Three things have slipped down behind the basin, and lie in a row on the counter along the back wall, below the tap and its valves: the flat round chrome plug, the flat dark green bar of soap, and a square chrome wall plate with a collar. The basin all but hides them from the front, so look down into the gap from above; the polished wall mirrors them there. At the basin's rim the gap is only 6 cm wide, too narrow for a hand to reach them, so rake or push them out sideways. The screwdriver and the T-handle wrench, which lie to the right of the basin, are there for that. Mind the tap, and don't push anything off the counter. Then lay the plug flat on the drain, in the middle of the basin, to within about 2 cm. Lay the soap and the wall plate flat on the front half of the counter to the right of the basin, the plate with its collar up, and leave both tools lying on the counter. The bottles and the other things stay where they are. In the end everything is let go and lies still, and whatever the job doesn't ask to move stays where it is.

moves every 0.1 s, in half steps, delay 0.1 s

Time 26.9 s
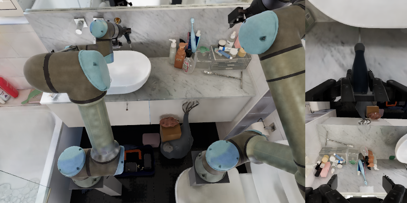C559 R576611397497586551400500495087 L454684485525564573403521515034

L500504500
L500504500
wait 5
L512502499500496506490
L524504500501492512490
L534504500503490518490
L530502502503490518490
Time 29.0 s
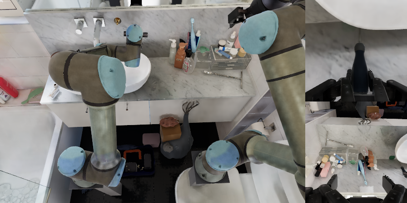C559 R576611397497586551400500495087 L469689486491563577401490497034

L500510500
L498520500
L500522500
L500524500
L514512501
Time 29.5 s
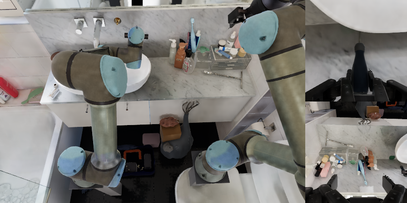C559 R576611397497586551400500495087 L469693486491563577401489497034

L526504500502502496490
L536498501501504492490
L536498501501504490490
L536498501499504492490
L536496501499504492490
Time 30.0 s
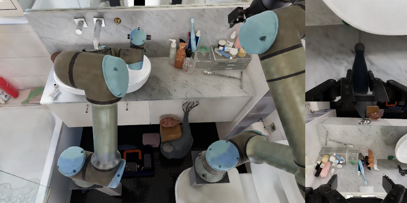C559 R576611397497586551400500495087 L474694486495563577400493499034

L536496501499504492490
L534498502501504492490
L534498502502504494490
L534498502502504494490
L536496501500504494490
